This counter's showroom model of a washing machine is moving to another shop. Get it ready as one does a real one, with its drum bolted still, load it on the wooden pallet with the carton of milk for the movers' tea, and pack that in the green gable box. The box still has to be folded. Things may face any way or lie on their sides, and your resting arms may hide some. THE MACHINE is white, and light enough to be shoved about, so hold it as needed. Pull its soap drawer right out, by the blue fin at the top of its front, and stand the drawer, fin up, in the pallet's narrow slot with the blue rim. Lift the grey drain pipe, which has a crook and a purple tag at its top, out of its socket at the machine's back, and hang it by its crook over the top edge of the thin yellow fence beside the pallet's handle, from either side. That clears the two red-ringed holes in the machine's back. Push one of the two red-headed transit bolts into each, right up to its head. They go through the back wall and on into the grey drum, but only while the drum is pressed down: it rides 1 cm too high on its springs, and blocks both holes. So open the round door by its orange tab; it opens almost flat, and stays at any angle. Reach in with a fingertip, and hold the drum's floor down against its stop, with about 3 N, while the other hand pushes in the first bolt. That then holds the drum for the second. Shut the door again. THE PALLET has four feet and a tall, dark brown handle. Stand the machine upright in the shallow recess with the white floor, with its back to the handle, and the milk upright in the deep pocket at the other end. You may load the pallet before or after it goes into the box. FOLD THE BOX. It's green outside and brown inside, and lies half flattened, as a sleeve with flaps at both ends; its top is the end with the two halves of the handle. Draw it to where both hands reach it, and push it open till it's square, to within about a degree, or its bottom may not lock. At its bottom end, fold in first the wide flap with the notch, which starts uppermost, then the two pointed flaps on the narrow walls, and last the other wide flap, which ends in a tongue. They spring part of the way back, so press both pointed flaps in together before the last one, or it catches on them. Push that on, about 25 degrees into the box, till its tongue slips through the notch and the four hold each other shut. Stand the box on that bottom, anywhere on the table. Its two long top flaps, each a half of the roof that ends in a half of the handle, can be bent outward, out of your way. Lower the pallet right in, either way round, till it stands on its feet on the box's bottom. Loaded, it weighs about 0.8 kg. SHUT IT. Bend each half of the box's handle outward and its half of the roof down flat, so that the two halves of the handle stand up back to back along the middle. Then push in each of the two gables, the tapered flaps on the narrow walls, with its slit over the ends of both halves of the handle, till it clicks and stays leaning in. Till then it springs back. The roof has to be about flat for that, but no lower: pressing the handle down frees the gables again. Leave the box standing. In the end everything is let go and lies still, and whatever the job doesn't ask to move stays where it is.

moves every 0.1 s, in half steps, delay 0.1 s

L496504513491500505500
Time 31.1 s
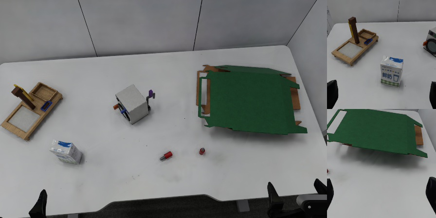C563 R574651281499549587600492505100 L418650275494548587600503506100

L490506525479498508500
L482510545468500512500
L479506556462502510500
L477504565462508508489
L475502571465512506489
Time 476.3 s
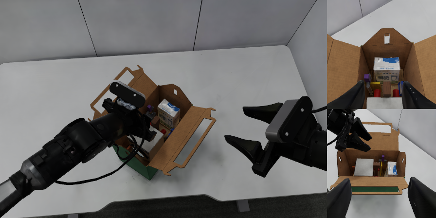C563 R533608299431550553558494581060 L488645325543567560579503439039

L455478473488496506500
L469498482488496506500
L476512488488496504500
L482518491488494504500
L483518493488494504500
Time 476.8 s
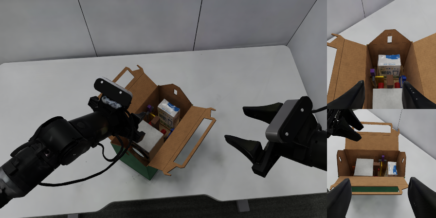C563 R533608299431550553558494581060 L483638322544568559579503439039

L483520493488494504500
L484520495488494504500
L484520495489494505500
L484520495489494505500
L484520495488494504500
L484520495488494504500
L484520495488494504500
L486520494489496505500
L486520494489496505500
L471522513481492503500
L456526533473488500500
L441532557463486494500
L436542568454486490500
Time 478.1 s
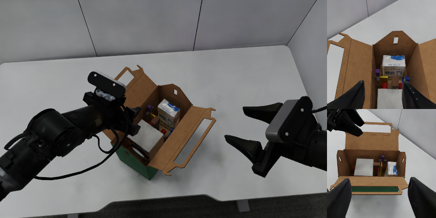C563 R533608299431550553558494581060 L479637326543569558581499441039

L434544574452492482500
L436542573455498473500
L442538567461504464500
L450534561466508459500
L465528545474510462500
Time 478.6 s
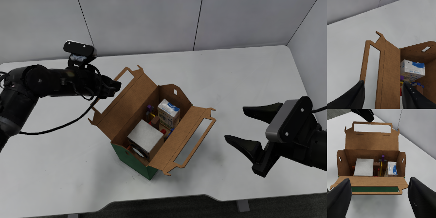C563 R533608299431550553558494581060 L464642346554572544581470450039

L478522531481512467500
L491516509486510478500
L502512495488508486500
L504510487489506492500
L503512485488506495500
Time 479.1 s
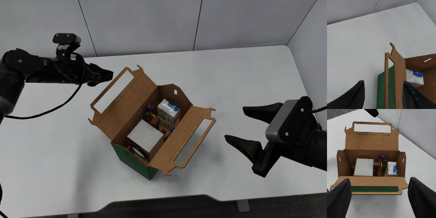C563 R533608299431550553558494581060 L461643352564566540575459449039

L502514486487506496500
L502514486487504496500
L502514486487504496500
L502514486487504496500
L502514486487504496500
L502514486487504496500
L501516484487504496500
L501516484487504496500
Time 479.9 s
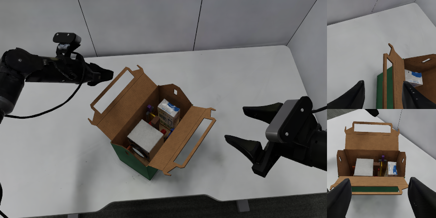C563 R533608299431550553558494581060 L462643352564566539574458448039

L501514488488502495500
L500512491491502496500
L500512491491502496500
L500512491491502496500
L500512491491502496500
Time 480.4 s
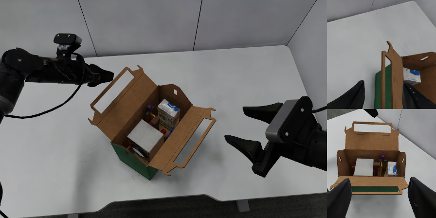C563 R533608299431550553558494581060 L462643351565566538574457448039

L500512491492502497500
L500514491490502498500
L500514491490502498500
L502512490492502497500
L500512491492502497500
L500512491492502497500
L501508493492502497500
L503504496492502497500
L502504495492502497500
L501506493490502498500
L500510491490502498500
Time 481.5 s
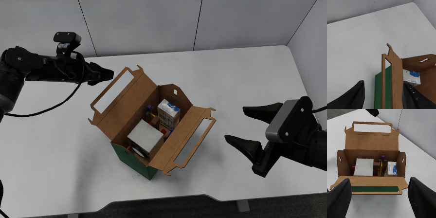C563 R533608299431550553558494581060 L462643352565565538574457448039

L500512491490502498500
L500512491492502497500
L500512491492502497500
L500512491492502497500
L500512491492502497500
L500512491492502497500
L500512491492502497500
L500512491492502497500
L500512491493502499500
L501510493493502499500
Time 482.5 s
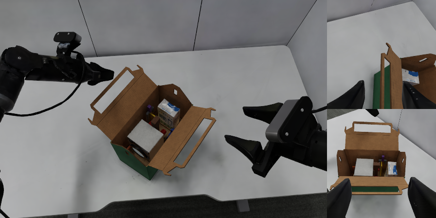C563 R533608299431550553558494581060 L462643351566566537573456448039

L500508496
L498506496
hold
hold
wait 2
L504514494
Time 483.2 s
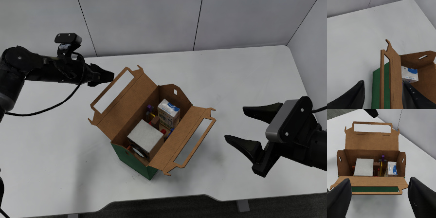C563 R533608299431550553558494581060 L462644351566566535573454449039

L508524489501500502500
L513534486
L517532485507500505500
L518520486509500504500
L515508490511500504500
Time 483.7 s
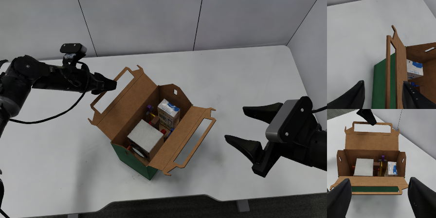C563 R533608299431550553558494581060 L464652348565569533574454450039

L509498495510500502500
L505490497509500500500
L504488500507500501500
L504486500507500501500
L504486500507500501500
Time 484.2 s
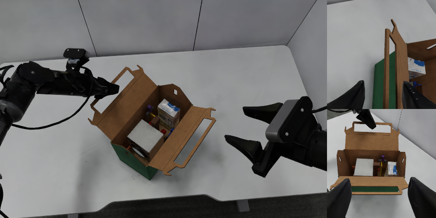C563 R533608299431550553558494581060 L464654347564568535574455450039

L504488500
L504488498
L504488498
L504488498
L504488498
L504488498
L504490500
L504492500
L504492500
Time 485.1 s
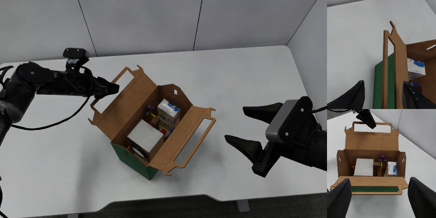C563 R533608299431550553558494581060 L464653347564568536574456449039

L504492498
L502492499
L503492501
L503492501
L503492501
L502492499
L502492499
L502494499
L502494499
L502496499
L502496499
L502496499
L502496499
L502496499
L502496499
hold
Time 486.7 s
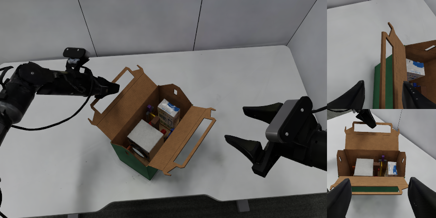C563 R533608299431550553558494581060 L465652347564568536574457449039

hold
L500500500500500500461
L500500500500500500461
L500500500500500500476
L500500500500500500495
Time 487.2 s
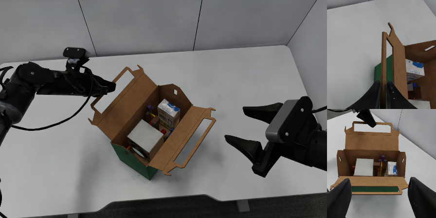C563 R533608299431550553558494581060 L465652347564567536574457449006

L500500500500500500495
L500500500500500500495
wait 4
L512488492501500502495
L525476483503500505495
L541462470505500511495
L554454461507500514495
L564462454511500517496
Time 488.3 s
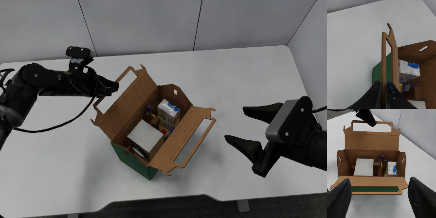C563 R533608299431550553558494581060 L470647343561569539576463447005

L568472452514500522496
L566490453514498524496
L565506456517498525500
L560526458518498527500
L558540459517498525500
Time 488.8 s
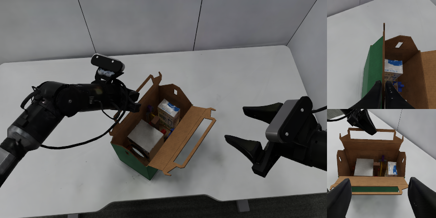C563 R533608299431550553558494581060 L483644334551573546580479444003

L546550467516498523500
L537556475516498523498
L524550486512498519498
L516544492509498513498
L510530497504498507498
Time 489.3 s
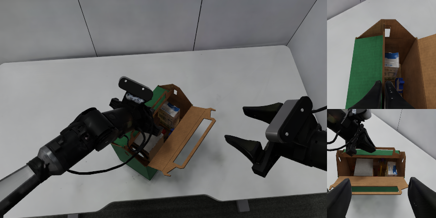C563 R533608299431550553558494581060 L492653328539574555582500442003

L504518500
L503512501
L501510502
L503510501
L503510501
L503510501
L503510501
L503510501
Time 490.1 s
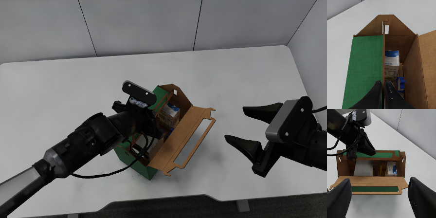C563 R533608299431550553558494581060 L492655328538574556582501443003

L503508501
L500506500
L500504500
L500504500
L500504500
L500504500
L500504500
L500504500
L500504500
hold
L500502500500500500516
L500502500500500500516
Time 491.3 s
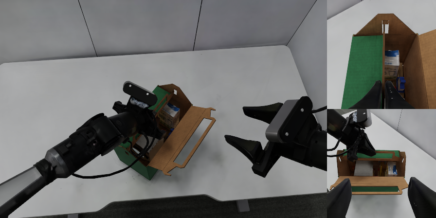C563 R533608299431550553558494581060 L492655328537574556582501443006

L500502500501500502511
hold
L500496504
L498494505
L498476505
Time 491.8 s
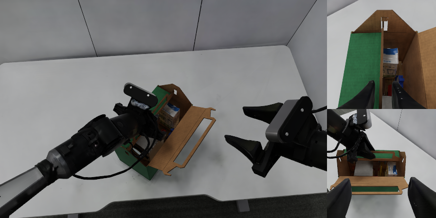C563 R533608299431550553558494581060 L493656327537575555583501444017

L497456504
L516432496504504500500
L535414489505508497500
L567418473506512495508
L590432461506516495508
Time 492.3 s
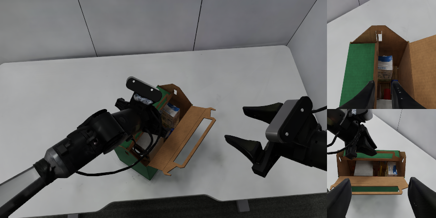C563 R533608299431550553558494581060 L497647326539574555581501442019

L605458451504516498511
L609474449501514502508
L597498453500510504508
L586514458499508507505
L562518471499506507500
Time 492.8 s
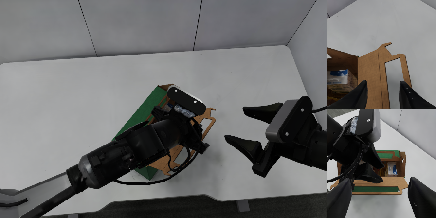C563 R533608299431550553558494581060 L519643315545574550575500434034

L543514483498504505500
L520500495
L505490502
L498484505
L498482505
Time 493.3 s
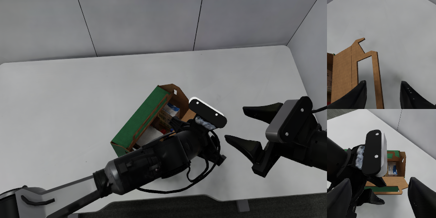C563 R533608299431550553558494581060 L527648310544577547573500432035

L498482505
L498482505
L499484507
L499484507
L498488505
L496490506
L496492506
L496492506
L496492506
L496492506
L496492506
L496492505
L497494504
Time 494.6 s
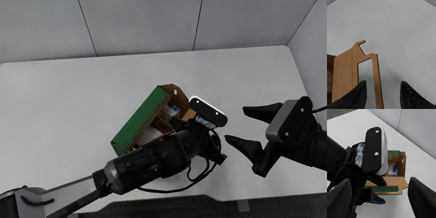C563 R533608299431550553558494581060 L527647311544576548573500432035

L497494504
L497494504
L497496504
L499496503
L499496503
L497496504
L499496503
L499496503
L497496504
L497496504
L497498504
L497496504
L497508504
L496520505
L495534507
L496542509502498499500
L487518514501492497495
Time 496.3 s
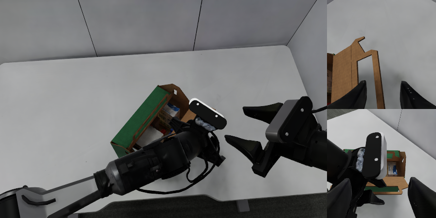C563 R533608299431550553558494581060 L527650311543577548573502431035

L477494521501488497495
L470478524501486497491
L463474525501484497494
L463472524501484497492
L463474525501484497494
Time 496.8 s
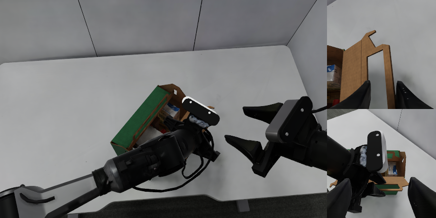C563 R533608299431550553558494581060 L523651314539577551577502437025

L469480523501486497495
L473482518501490497500
L483484511501494497500
L488486506
L490488503
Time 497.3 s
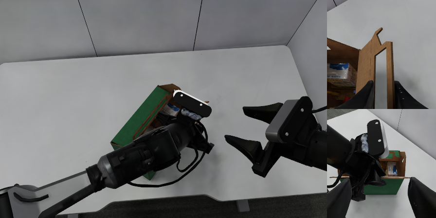C563 R533608299431550553558494581060 L519650317536577553581502441019

L492488502
L492488502
L492488502
L492488502
L493490504
L495496503
hold
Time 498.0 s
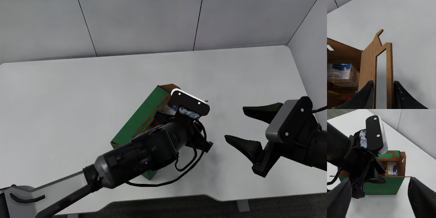C563 R533608299431550553558494581060 L518648318537576554582502442019

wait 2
L491488505
L485476510496500502500
L475472517
L470474520
L481484512
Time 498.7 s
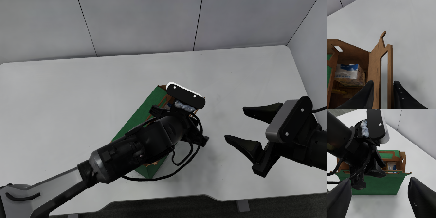C563 R533608299431550553558494581060 L514645320535577553582502443019

L494490505
L502496499
L505496497
L505496497
L505496497
L505496497
L505498497
L505496497
L505498497
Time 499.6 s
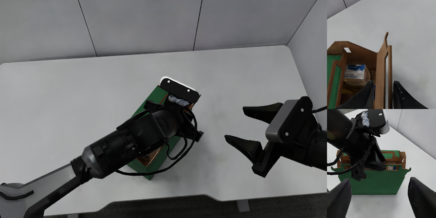C563 R533608299431550553558494581060 L512644322535577553582502443019

L504498498
L504496498
L504498498
L504498498502500499481
L504498498502500499481
L504498498500500500495
L504498498
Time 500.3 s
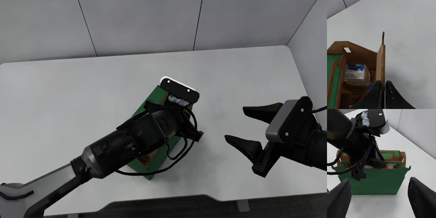C563 R533608299431550553558494581060 L512644322535577553582502443003

L504498498
L504496498
L504498498
L504498498
L504498498
L504498498
L504498498
L504498498
L504498498
L504498498
L504498498
L504498498
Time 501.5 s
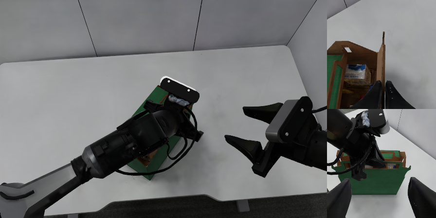C563 R533608299431550553558494581060 L512644322534577553582502443003

L504498498
L504498498
L504498498
L488494508
L474490520498500501498
L452498533495500503498
L435506544494500505498
L434522547492500506498
L436536542493500508498
L450538530495500507498
